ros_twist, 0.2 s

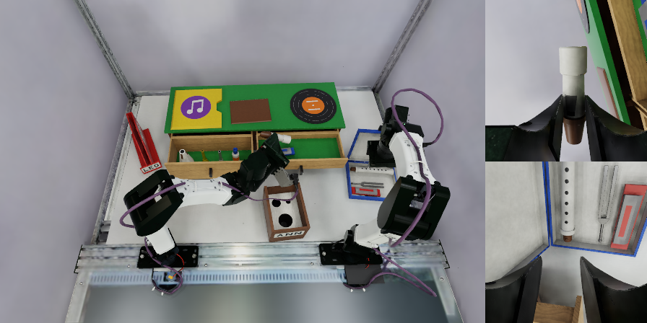R 295 -407 125, 19 -32 -93, -97 10 -23, 42. L 327 -59 217, 78 -60 -16, 4 31 -95, 23. Camera -178 35 956, 50 1 -87, -1 -100 -2

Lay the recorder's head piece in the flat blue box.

right_twist: {linear: {x: 0.017, y: 0.074, z: 0.100}, angular: {x: 0.11, y: 0.00, z: 0.00}}
right_gripper: {position: 0.042}
left_twist: {linear: {x: -0.001, y: -0.141, z: -0.009}, angular: {x: 0.09, y: -0.14, z: -0.04}}
left_gripper: {position: 0.012}
